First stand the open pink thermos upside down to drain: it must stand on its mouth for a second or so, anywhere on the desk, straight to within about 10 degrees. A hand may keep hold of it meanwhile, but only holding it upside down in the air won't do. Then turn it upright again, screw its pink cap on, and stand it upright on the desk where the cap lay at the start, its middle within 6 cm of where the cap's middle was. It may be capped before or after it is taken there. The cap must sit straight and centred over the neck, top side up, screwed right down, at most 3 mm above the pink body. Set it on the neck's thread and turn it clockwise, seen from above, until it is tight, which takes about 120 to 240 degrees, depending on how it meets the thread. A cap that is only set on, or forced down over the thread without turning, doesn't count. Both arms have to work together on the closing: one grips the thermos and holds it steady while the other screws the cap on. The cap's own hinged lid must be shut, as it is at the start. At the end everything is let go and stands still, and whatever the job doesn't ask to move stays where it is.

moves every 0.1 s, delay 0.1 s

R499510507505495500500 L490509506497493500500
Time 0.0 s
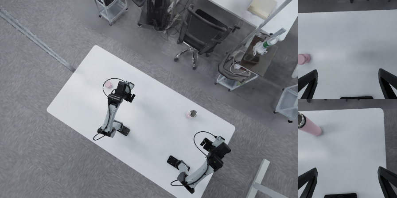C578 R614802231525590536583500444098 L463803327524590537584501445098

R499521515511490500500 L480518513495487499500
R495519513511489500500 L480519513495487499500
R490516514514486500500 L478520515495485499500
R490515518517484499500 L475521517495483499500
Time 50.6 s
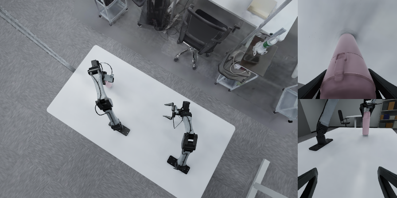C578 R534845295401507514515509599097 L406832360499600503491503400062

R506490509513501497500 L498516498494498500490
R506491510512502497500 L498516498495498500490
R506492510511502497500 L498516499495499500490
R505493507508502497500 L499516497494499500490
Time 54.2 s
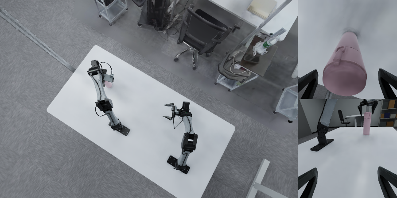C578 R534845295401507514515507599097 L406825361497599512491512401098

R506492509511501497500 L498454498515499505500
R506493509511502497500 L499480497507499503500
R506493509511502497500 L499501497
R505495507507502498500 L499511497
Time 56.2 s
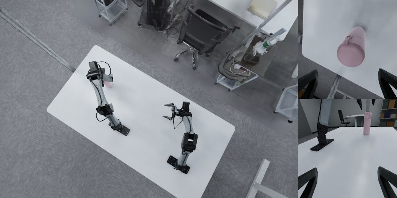C578 R534845295401507514515507599097 L406816360493597525491524403098

R506492510511502497500 L499502499
R506493510511502497500 L499502499
R505494507508502498500 L499502499
R505496504505502498500 L499502499
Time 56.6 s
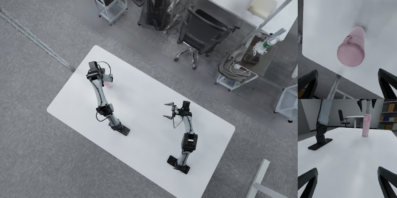C578 R534844297401507515515501599097 L406816360493597525491524403098

R505495503504501498500 L499502499
R505493503505501498500 L499502499
R505492506509501497500
R506491509511501497500
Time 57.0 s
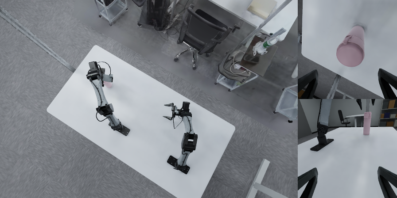C578 R534845295401507514515507599097 L406816360493597524491524403098

R506491509511502497500
R506492509511502497500
R505494507508502497500
R505495504505502498500
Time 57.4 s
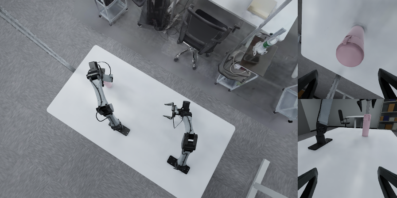C578 R534844296401507515515502599097 L406817360492597524491523403098

R505495504505501498500
R505494503505501498500
R505493505508501497500
R505491508511501497500
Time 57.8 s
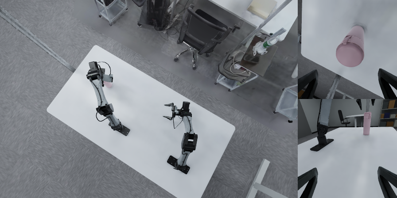C578 R534845295401507514515508599097 L406817360492597524491523403098

R506491509512502497500
R506492509511502497500
R505493507507502498500
R505494504505502498500
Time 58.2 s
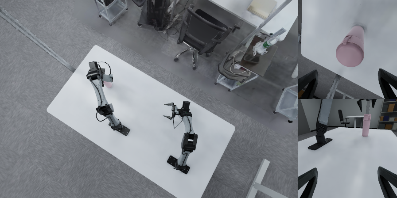C578 R534844297401507515515501599097 L406817360492597524491523403098

R505494503504501498500
R505493503505501498500
R505491506509501497500
R506490509512501497500
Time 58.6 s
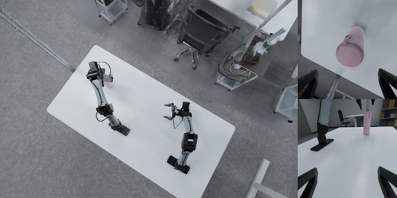C578 R534845295401507514515508599097 L406817360492597524491523403098

R506491509512501497500
R506492509511502497500
R506492509511502497500
R505494507508502498500
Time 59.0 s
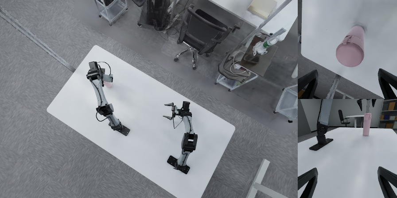C578 R534844296401507515515502599097 L406817360492597524491523403098

R505495504505502498500
R505494503504501498500
R505492503505501498500
R505491506509501497500
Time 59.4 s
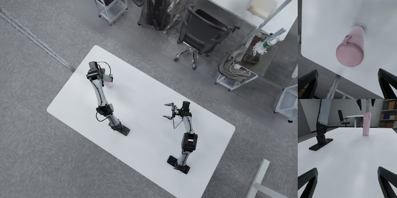C578 R534845295401507514515508599097 L406817360492597524491523403098

R506490509512501497500
R506490509511501497500
R506491509511502497500
R506493509511502497500
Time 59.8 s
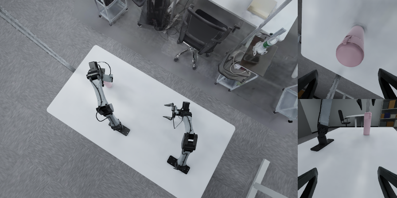C578 R534844296401507514515504599097 L406817360492597524491523403098

R505494507508502498500
R505495504505502498500
R505494503504501498500
R505493503505501498500
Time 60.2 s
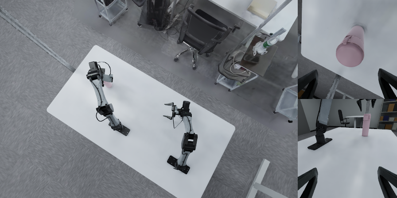C578 R534845296401507515515505599097 L406817360492597524491523403098

R505491506509501497500
R506490509512501497500
R506490509511501497500
R506491509511502497500
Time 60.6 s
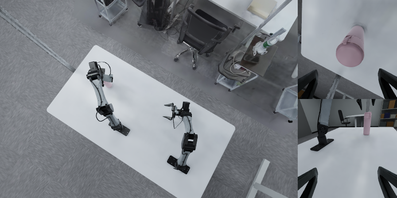C578 R534844295401507514515507599097 L406817360492597524491523403098

R506493509511502497500
R505494507508502497500
R505495504505502498500
R505495504505501498500
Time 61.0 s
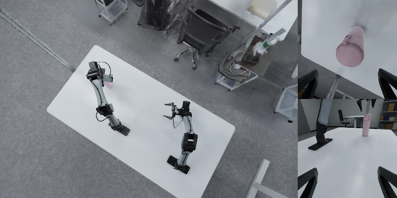C578 R534844297401507515515502599097 L406817360492597524491523403098

R505494503505501498500
R505493505508501497500
R506492508511501497500
R506491509511502497500
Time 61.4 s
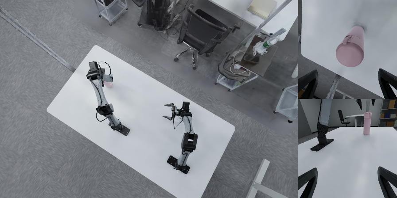C578 R534844295401507514515507599097 L406817360492597524491523403098

R506492510511502497500
R505494507508502498500
R505495504505502498500
R505495503504501498500
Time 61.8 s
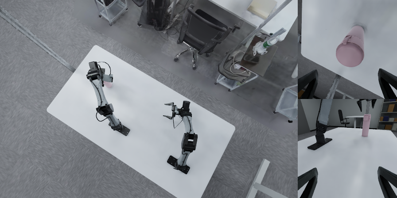C578 R534844297401507515515502599097 L406817360492597524491523403098

R505493503505501498500
R505491506509501497500
R506490509512501497500
R506490509511501497500
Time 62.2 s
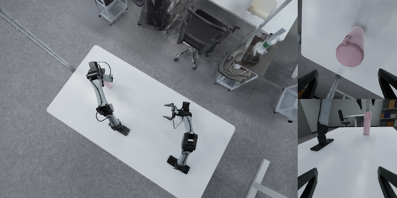C578 R534845295401507514515507599097 L406817360492597524491523403098

R506491509511502497500
R506493509511502497500
R505494507508502498500
R505495504505502498500
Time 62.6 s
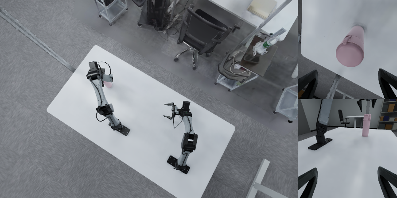C578 R534844297401507515515501599097 L406817360492597524491523403098

R505494503504501498500
R505493503505501498500
R505491506509501497500
R506490509512501497500
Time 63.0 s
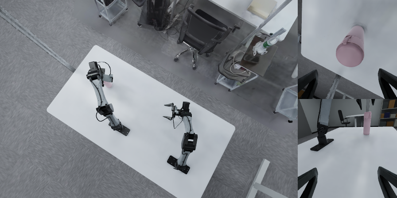C578 R534845295401507514515507599097 L406817360492597524491523403098

R506490509511501497500
R506491509511502497500
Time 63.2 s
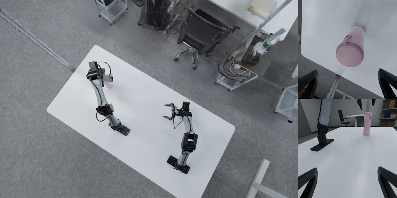C578 R534844295401507514515507599097 L406817360492597524491523403098

done
